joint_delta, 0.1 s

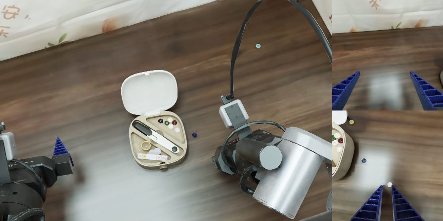R joints -12 -33 34 -119 -11 79 -50, 338 -168 30, 47 5 -88, 11 -99 1, 21. L joints 4 8 0 -120 14 53 95, 439 218 115, 81 -13 -57, -14 -99 2, 103. Camera 153 38 881, 34 -11 -94, -31 -95 0

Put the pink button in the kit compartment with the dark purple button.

R510498499499507495506501
